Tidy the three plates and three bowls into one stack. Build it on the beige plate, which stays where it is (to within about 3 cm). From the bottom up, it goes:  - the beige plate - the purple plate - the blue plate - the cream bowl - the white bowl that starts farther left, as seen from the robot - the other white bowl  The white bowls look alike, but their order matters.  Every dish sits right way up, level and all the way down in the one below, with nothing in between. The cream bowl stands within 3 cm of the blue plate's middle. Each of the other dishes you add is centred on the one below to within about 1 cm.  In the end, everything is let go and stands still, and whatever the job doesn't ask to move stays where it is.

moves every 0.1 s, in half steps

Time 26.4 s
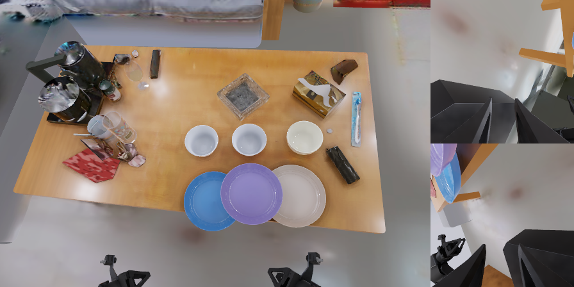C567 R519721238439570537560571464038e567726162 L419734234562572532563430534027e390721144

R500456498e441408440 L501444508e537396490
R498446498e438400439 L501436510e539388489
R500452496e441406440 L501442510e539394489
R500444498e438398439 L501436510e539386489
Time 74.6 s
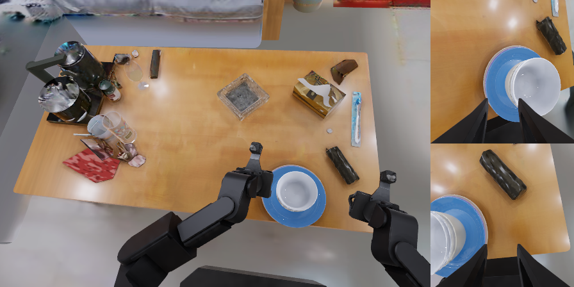C567 R579700287496589545594519471035e622664205 L517696302543585530589466470036e432670252

L415476498
L442486489
L460492489
L485494492
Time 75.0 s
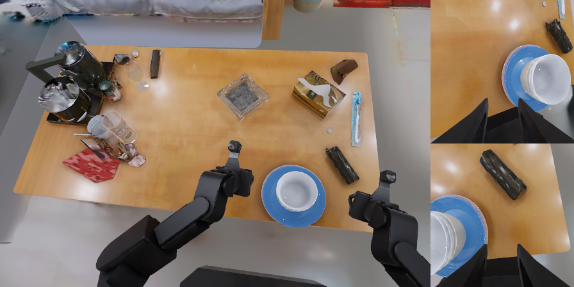C567 R579700287496589545594519471035e622664205 L503692303543585531589466470036e420667248

L497496492
L503500492
L503500492
L503500492
L503500492
L503500492
L501500494
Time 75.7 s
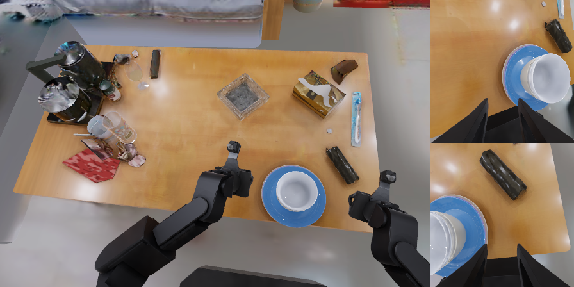C567 R579700287496589545594519471035e622664205 L503692302543585531589466470036e420667248

L502500496
hold
hold
hold
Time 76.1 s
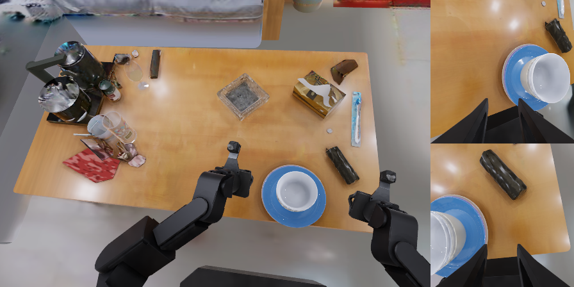C567 R579700287496589545594519471035e622664205 L503692302543585531589466470036e420667248

hold
hold
hold
hold
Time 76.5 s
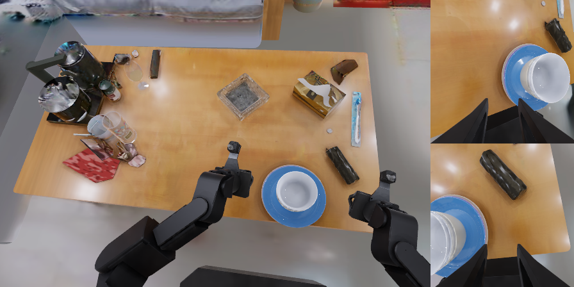C567 R579700287496589545594519471035e622664205 L503692302543585531589466470036e420667248

hold
hold
hold
hold
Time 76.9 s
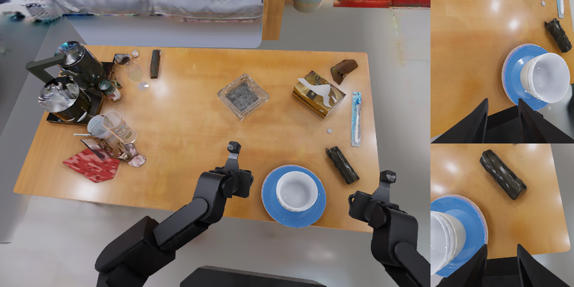C567 R579700287496589545594519471035e622664205 L503692302543585531589466470036e420667248

done
